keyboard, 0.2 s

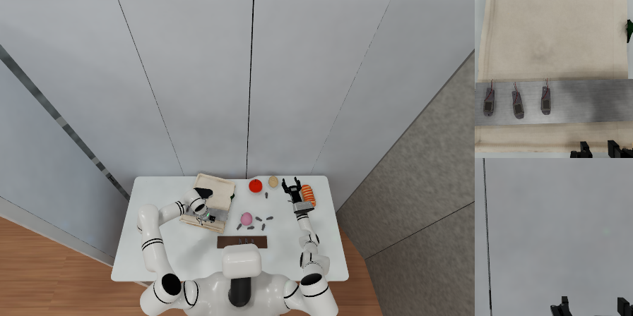R 271 1221 657, -20 -3 98, 98 9 20, 62. L -164 1304 464, 6 99 11, 98 -4 -18, 28. Camera 1403, -1 84 55, 100 1 0

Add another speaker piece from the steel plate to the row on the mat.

L> a18 f4 w10 e1
